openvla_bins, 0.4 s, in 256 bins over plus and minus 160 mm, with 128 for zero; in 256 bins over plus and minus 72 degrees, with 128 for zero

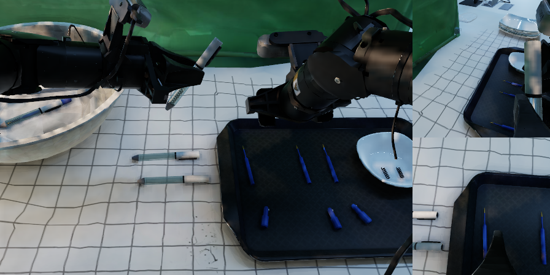R 122 -37 548, -8 19 98, 99 -8 9, 56. L -21 -96 491, 88 -4 47, 39 63 -68, 13. Camera 518, 3 -67 -74

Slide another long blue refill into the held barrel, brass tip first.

114 152 146 110 129 127 143 128 128 128 128 128 128 0
